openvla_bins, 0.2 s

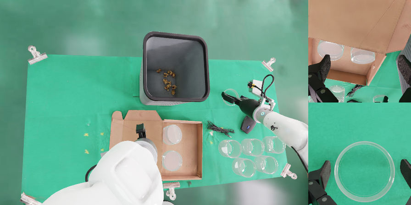R 384 -37 963, -11 -34 93, 97 16 18, 97. L -24 148 653, 2 12 99, -23 -97 12, 97. Camera 850, 21 -17 -96

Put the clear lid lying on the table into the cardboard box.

128 127 128 127 127 128 172 128 128 128 128 128 128 254
